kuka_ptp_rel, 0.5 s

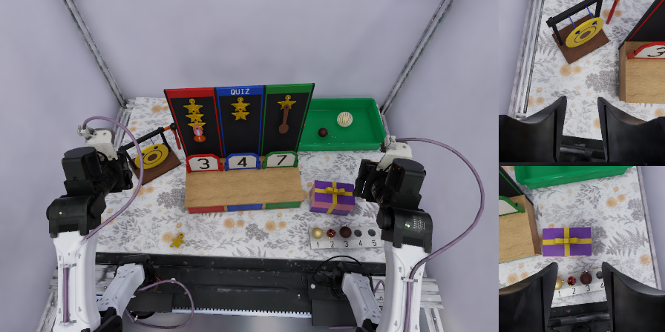R joints -8 49 70 -57 -1 -1, 227 -331 303, 81 -9 -57, -11 -99 0, 54. L joints 7 49 71 -58 0 0, 226 338 304, 81 11 -58, 13 -99 0, 39. Camera -148 -20 999, 51 1 -86, 4 -100 1

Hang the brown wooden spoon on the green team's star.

R: GRIP(54.8)
L: PTP_REL {A1 -0.02, A2 -0.03, A3 0.06, A4 -0.15, A5 0.13, A6 0.14}
L: GRIP(38.5)
